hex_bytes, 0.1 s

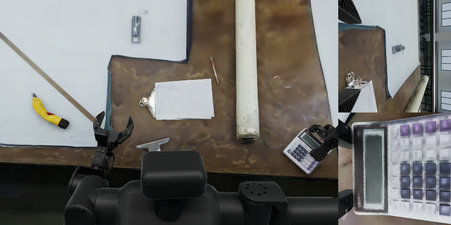R 659 1243 285, 14 98 17, -70 -2 71, 75. L -217 1117 362, 18 29 94, 98 1 -19, 108. Camera 1255, -1 95 31, 100 1 0

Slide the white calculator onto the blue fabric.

87F7CC7E681E82A8A94C8800800800800800800000
